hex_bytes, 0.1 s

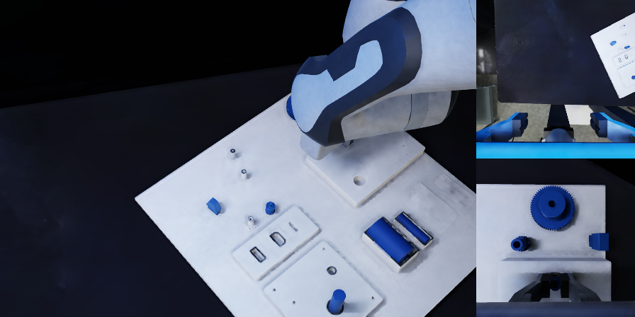R 171 717 524, 0 100 1, 76 0 65, 12. L -269 443 133, 1 100 -4, 97 0 23, 78. Camera 750, 0 83 56, 100 0 0

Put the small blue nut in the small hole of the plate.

7F07F67A380F7E67F4FFF800800800800800800000
